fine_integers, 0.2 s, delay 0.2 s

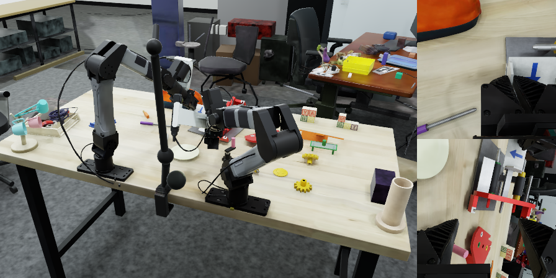R 242 -74 127, 77 36 -53, 51 14 85, 93. L 435 95 98, 70 -13 -71, -19 -98 0, 7. Camera -879 -484 740, 81 31 -49, 36 -93 0
24155,-7396,12718,13730,19496,11509,9340,43482,9470,9807,28295,-2669,11725,734

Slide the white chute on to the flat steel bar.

24160,-7413,12705,13736,19515,11505,9340,43235,8117,9696,28150,-2634,11579,668
